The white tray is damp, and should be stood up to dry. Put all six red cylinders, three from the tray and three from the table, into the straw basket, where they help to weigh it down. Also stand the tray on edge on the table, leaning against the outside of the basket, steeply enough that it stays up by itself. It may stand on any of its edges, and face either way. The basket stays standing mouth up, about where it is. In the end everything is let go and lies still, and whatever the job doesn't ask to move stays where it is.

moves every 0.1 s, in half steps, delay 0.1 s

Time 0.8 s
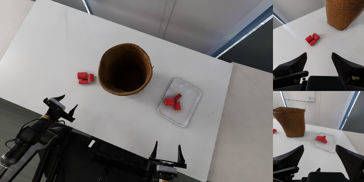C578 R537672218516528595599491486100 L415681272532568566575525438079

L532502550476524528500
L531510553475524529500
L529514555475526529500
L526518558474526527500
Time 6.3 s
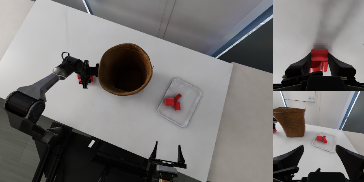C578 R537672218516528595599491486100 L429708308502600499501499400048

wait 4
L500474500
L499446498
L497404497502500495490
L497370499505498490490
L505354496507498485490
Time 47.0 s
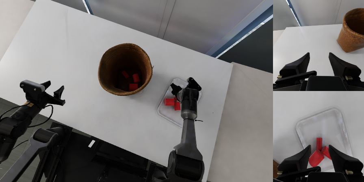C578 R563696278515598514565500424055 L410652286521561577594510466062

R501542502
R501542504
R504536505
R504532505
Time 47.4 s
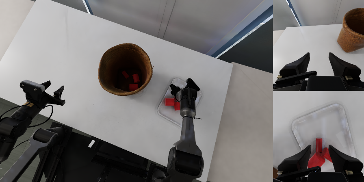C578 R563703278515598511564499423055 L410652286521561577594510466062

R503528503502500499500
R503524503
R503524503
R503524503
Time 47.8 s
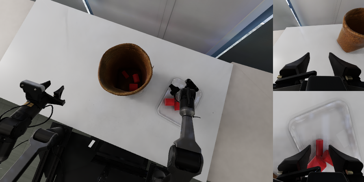C578 R563706279514598511563500423055 L410652286521561577594510466062

R505522502
R504518500
R504514500
R503510501502500499460
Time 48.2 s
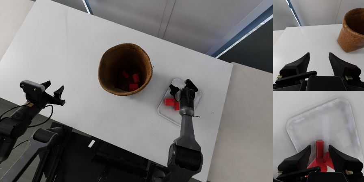C578 R563708279514598511563500422055 L410652286521561577594510466062

R503508501502500499460
R503506501501500497471
R503506501501498497489
R501506502502498499489
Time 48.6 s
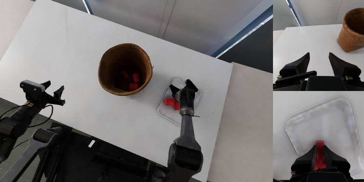C578 R564708279514598511563500422023 L410652286521561577594510466062

R500506500502498499489
R500506500
R500506500
R500506500
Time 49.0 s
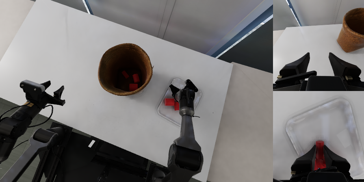C578 R564708279515598512563501422023 L410652286521561577594510466062

R500506500
R499506498
R499506498
R499504498
R499506498
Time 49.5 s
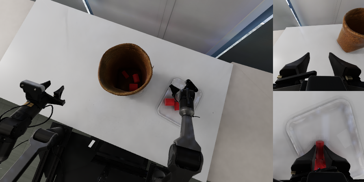C578 R564708279515598513563501422023 L410652286521561577594510466062

R500472500
R500440500
R486400509504492499490
R473364519509484495490
R453350528514474492490
R435350533515468490490
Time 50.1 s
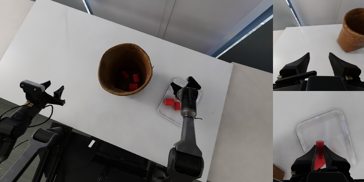C578 R562693282517597518568502426023 L410652286521561577594510466062

R424356531517462487490
R423360529518462487490
R420360526520460484490
R420360526520460484490
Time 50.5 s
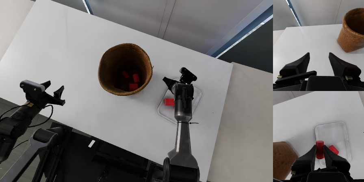C578 R551676288518594529580504440023 L410652286521561577594510466062

R419362522521460483490
R415364519521460483490
R410370517521458483490
R406374516521458483490
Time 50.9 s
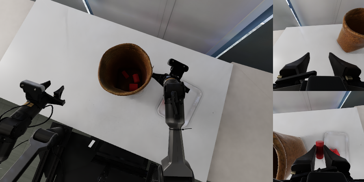C578 R538657294517588544592502460023 L410652286521561577594510466062

R409398515520462484490
R413418514516466485490
R419434511513470489490
R420464513507472489490
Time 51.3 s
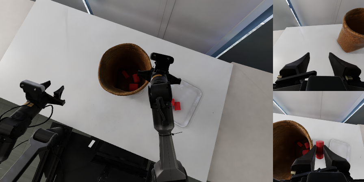C578 R523643298513581557598498481023 L410652286521561577594510466062

R419492518501472487490
R419508518499474485490
R427526517494476485490
R435536516492476486490
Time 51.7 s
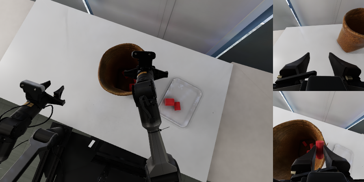C578 R510644302509579560600492496023 L410652286521561577594510466062

R442544516491478486490
R460528509494484489490
R464532507492486490490
R465538509491484488490
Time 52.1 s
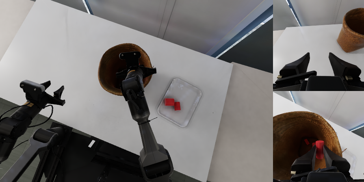C578 R501653305508582556599485508023 L410652286521561577594510466062

R461550510491482486490
R470536505492486490490
R474540505492486490490
R477544507492484490490
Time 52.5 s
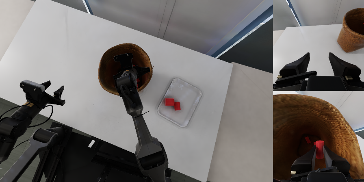C578 R496665307509585551596479518023 L410652286521561577594510466062

R474556510491482488490
R478538508495486493490
R481542507495486493490
R488546507493486494490
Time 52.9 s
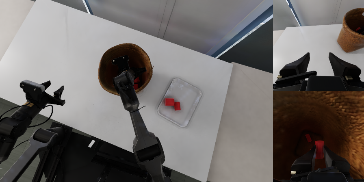C578 R494675308510588547594476526023 L410652286521561577594510466062

R489560506490484491490
R496566500488484492490
R499558496489486493490
R500542496492490497490
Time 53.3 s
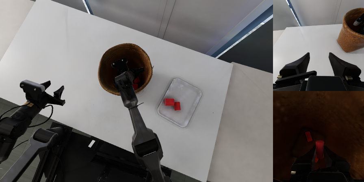C578 R494686309511590542590473535023 L410652286521561577594510466062

R501530497495492498490
R502516499
R500510500497496499490
R500508500
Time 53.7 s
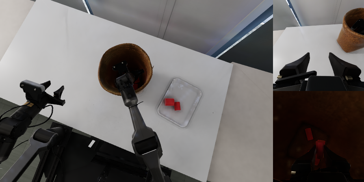C578 R494693308511591539587472540023 L410652286521561577594510466062

R501506497498496501490
R502506499
R504506499498496501490
R502502499
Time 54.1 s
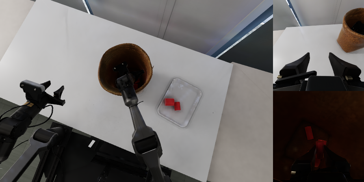C578 R495697308512592538586472542023 L410652286521561577594510466062

R499500498
R499498498498498501490
R497494499498500501516
R497492499499500503516
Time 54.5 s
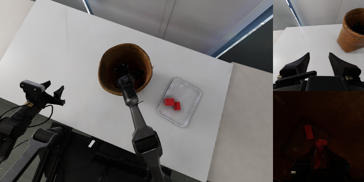C578 R495699307512592537586472543027 L410652286521561577594510466062

R497488499501500502511
R498484501
R498484501
R498484501
